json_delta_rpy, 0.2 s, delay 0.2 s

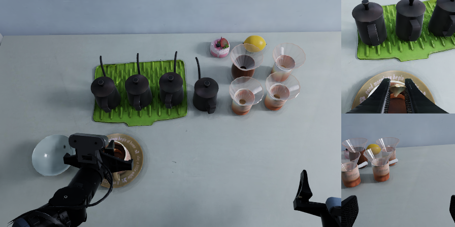R 180 -318 170, 97 -9 -23, -10 -100 0, 100. L 255 213 151, 80 -4 -60, -6 -100 -1, 16. Camera -1 6 862, 44 6 -90, 5 -100 -4

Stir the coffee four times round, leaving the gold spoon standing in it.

{"left": {"position": {"x": -5.5, "y": 8.0, "z": -0.8}, "rotation": {"roll": 0.0, "pitch": 0.4, "yaw": 1.2}, "grip": 0.00}}
